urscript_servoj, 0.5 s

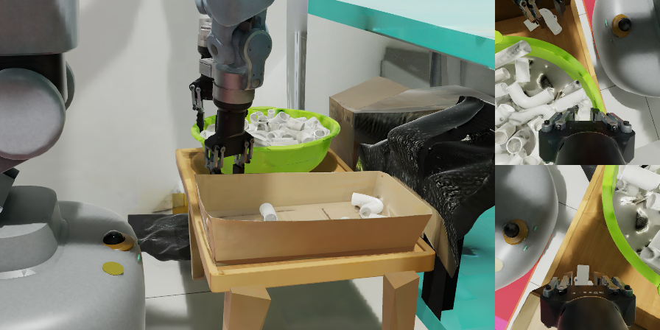R joints 34 79 -111 95 52 -25 -19, 341 -16 29, -6 12 -99, 90 43 0, 40. L joints -51 -65 127 -107 -55 20 21, 333 179 80, -9 -5 -99, -96 28 7, 28. Camera 186 -1129 477, 16 93 -33, 98 -17 0
servoj([0.5871, 1.3741, -1.9438, 1.6648, 0.9001, -0.4414, -0.3293]) # right
rq_move(157) # right
servoj([-0.8866, -1.1368, 2.2196, -1.8655, -0.9603, 0.3410, 0.3610]) # left
rq_move(187) # left

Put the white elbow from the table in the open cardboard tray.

servoj([0.5452, 1.3671, -1.9221, 1.6422, 0.8656, -0.4558, -0.3371]) # right
rq_move(155) # right
rq_move(186) # left
